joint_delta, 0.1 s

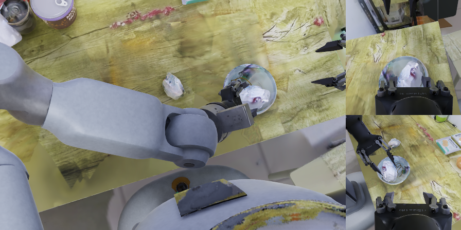R joints -91 -39 -10 119 62 24 -16, 265 -338 150, 27 50 -82, 88 -47 0, 68. L joints -7 -79 95 -113 -74 25 -37, 259 -204 66, 24 -63 -74, -96 -5 -28, 57. Camera 101 36 1003, 18 -6 -98, -30 -95 0

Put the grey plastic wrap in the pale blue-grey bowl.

R502501498500501501500501 L498504498493498503498501
